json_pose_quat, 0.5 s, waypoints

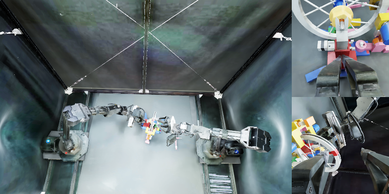R 120 -88 223, 26 90 -35, 36 24 90, 55. L 173 -10 68, -20 -83 -52, -97 24 -1, 0. Camera -202 5 1269, 43 -2 -90, 2 -100 3
{"right": {"position": [0.120, -0.088, 0.223], "rotation": [0.002, -0.226, -0.788, -0.572], "gripper": 0.055}, "left": {"position": [0.173, -0.010, 0.068], "rotation": [0.385, 0.535, -0.687, 0.306], "gripper": 0.000}}

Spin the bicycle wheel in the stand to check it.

{"right": {"position": [0.132, -0.098, 0.190], "rotation": [0.073, -0.276, -0.705, -0.649], "gripper": 0.056}}
